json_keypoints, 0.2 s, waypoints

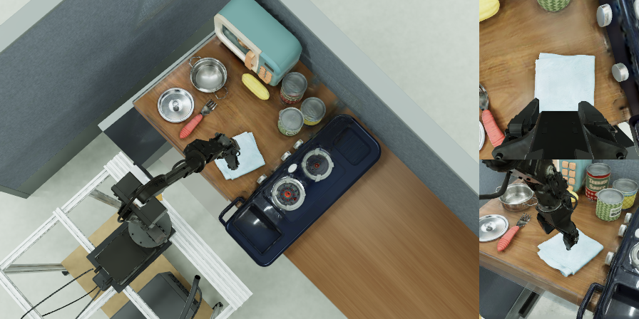R 265 0 61, 23 -6 -97, -33 -94 -2, 51. Camera 84 -199 1477, 13 12 -98, 71 -71 1
{"arm": {"points": [238.3, 7.4, 177.4, 277.1, 33.2, 61.3, 253.8, -33.5, 60.2]}}

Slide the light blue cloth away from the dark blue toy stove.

{"arm": {"points": [236.2, 4.2, 169.2, 273.9, 29.2, 52.6, 249.4, -37.1, 51.9]}}
